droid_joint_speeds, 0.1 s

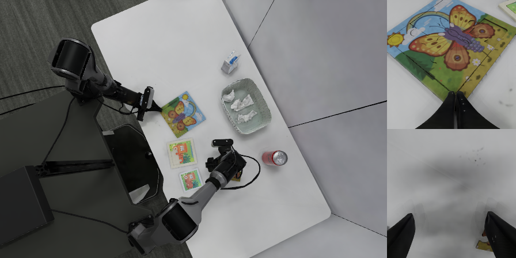R joints 17 122 -85 -1 62 -53, 372 -194 38, -7 -2 -100, 94 -32 -6, 72. L joints -36 105 -11 0 -46 1, 226 119 16, 55 -47 -69, -64 -77 0, 0. Camera 275 -124 1032, 5 10 -99, 91 -40 1

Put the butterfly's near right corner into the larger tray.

[-0.38, 0.05, -0.12, 0.00, -0.03, -1.49, 0.28, 0.00, 0.00, 0.00, 0.00, 0.00, 0.00, 1.00]
